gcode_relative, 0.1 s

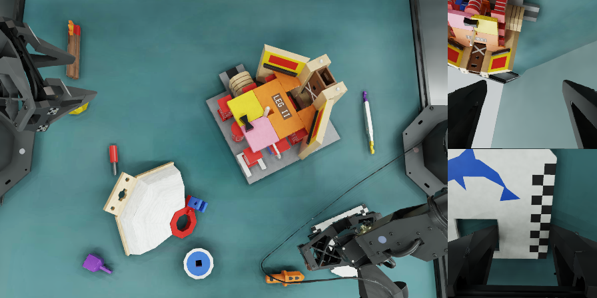R -169 -212 13, 0 0 -100, -40 92 0, 43. L 47 206 280, 23 -58 -78, 83 54 -15, 62. Camera -158 14 784, 21 -3 -98, 0 -100 3

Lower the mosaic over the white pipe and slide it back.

T1 G91 G1 X0.0 Y0.7 Z1.6 A0.1 B0.0 C0.3 S0.0
T2 G91 G1 X0.0 Y0.0 Z0.0 A0.0 B0.0 C0.0 S60.6
